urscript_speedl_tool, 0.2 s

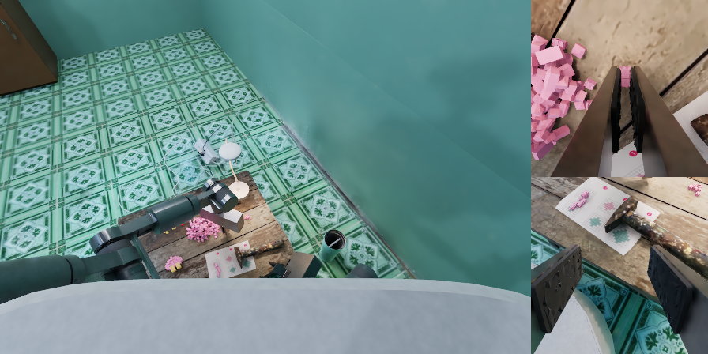R 4 865 248, -58 71 40, 56 0 83, 47. L -168 958 438, 0 100 -1, 91 -1 -41, 6. Base. Camera 984, -1 80 60, 100 1 0

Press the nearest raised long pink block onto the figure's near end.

speedl(in_tool([0.000, 0.000, 0.000, 0.00, 0.00, 0.00]), a=5) # right
rq_move(128) # right
speedl(in_tool([-0.014, 0.001, -0.123, 0.03, 0.02, -0.17]), a=5) # left
rq_move(255) # left
set_base([0.000, 0.000, 0.00])
